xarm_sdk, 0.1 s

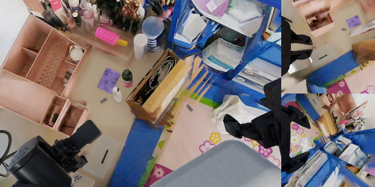R 260 -222 235, 53 10 -84, 16 -99 -2, 92. L 271 230 29, 7 -16 -98, -91 -41 0, 15. Camera 160 71 1138, 22 -6 -97, -26 -97 0
right.set_servo_cartesian([259.9, -222.1, 234.9, -178.7, -32.8, 8.3])
right.set_gripper_position(850)
left.set_servo_cartesian([271.1, 229.6, 28.7, 179.8, -10.2, -66.1])
left.set_gripper_position(138)

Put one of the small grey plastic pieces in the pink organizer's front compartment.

left.set_servo_cartesian([270.1, 227.3, 20.8, 179.6, -10.2, -66.0])
left.set_gripper_position(129)
